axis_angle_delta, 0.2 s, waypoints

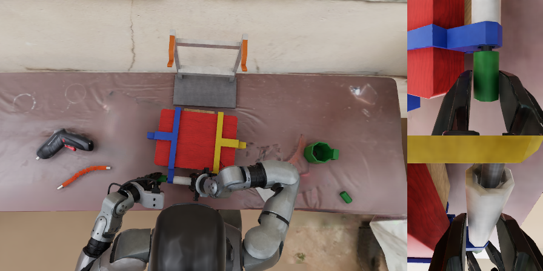R 142 29 83, 6 47 -88, -100 7 -3, 24. L 148 131 79, 41 -53 -75, -85 8 -52, 23. Camera 158 2 860, 17 -1 -98, 4 -100 2

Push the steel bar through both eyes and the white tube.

right position: 0.0 0.0 0.0; gripper: 0.0
left position: -0.1 -0.6 0.0; rotation: -0.77 -0.27 -0.57 0.3; gripper: 0.0
